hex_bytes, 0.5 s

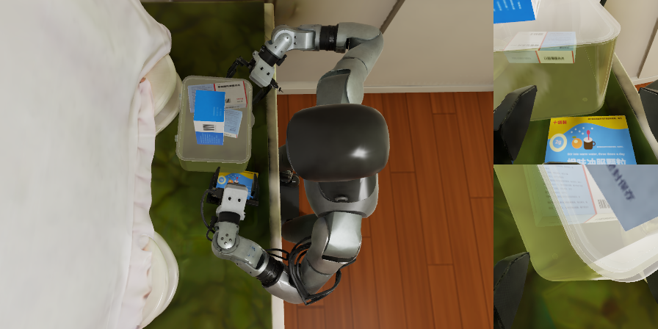R -19 841 383, -62 54 -57, -78 -43 45, 82. L -23 806 155, 14 33 94, 98 11 -18, 82. Camera 945, 0 98 22, 100 0 0

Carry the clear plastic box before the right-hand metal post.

6FA81D7058077947F80008657FC93D7887EF7BA000
